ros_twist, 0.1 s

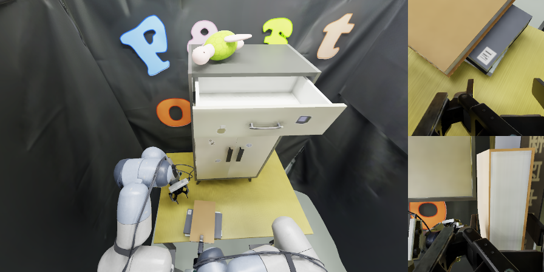R 152 59 91, 99 -14 -4, -4 0 -100, 64. L 380 191 152, -54 -30 -79, -50 87 1, 74. Camera -55 67 1309, 68 -4 -73, -6 -100 1

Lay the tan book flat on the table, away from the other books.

right_twist: {linear: {x: -0.002, y: 0.016, z: -0.019}, angular: {x: 0.00, y: 0.00, z: 0.08}}
right_gripper: {position: 0.024}
left_twist: {linear: {x: 0.000, y: 0.000, z: 0.000}, angular: {x: 0.00, y: 0.00, z: 0.00}}
left_gripper: {position: 0.074}
